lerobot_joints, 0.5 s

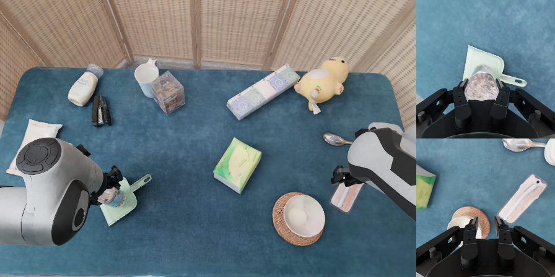R joints 8 -1 -26 -142 10 135 -73, 427 -371 140, -6 16 -99, 4 -99 -16, 32. L joints 2 -11 2 -164 1 152 -91, 354 271 102, -1 1 -100, 75 -67 -1, 52. Camera 246 -8 838, 37 1 -93, 7 -100 1
{"right_j1.pos": 7.5, "right_j2.pos": -0.5, "right_j3.pos": -25.8, "right_j4.pos": -141.7, "right_j5.pos": 9.8, "right_j6.pos": 134.6, "right_j7.pos": -73.2, "right_grip.pos": 38, "left_j1.pos": 1.5, "left_j2.pos": -11.2, "left_j3.pos": 1.7, "left_j4.pos": -163.7, "left_j5.pos": 1.5, "left_j6.pos": 151.7, "left_j7.pos": -91.3, "left_grip.pos": 61}

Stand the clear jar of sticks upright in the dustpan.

{"right_j1.pos": 8.2, "right_j2.pos": 9.9, "right_j3.pos": -26.1, "right_j4.pos": -130.2, "right_j5.pos": 6.9, "right_j6.pos": 133.8, "right_j7.pos": -43.1, "right_grip.pos": 38, "left_j1.pos": 1.4, "left_j2.pos": -8.2, "left_j3.pos": 1.9, "left_j4.pos": -164.0, "left_j5.pos": 0.9, "left_j6.pos": 156.0, "left_j7.pos": -90.7, "left_grip.pos": 22}
